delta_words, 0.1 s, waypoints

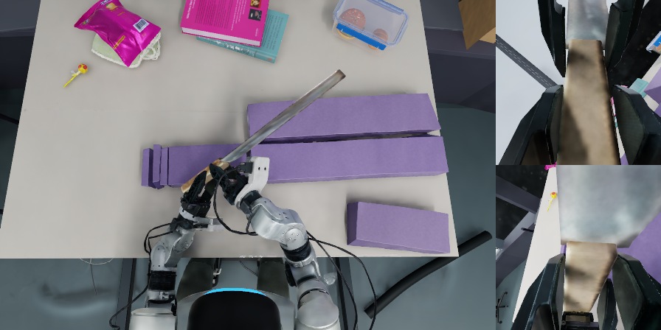R -34 693 162, -60 37 71, 64 76 14, 31. L -56 713 147, 45 -43 78, 61 79 9, 34. Camera 854, 4 97 24, 100 -4 0

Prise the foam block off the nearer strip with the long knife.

R right 2 tipaway 0 close 31 L right 0 tipaway 0 open 28
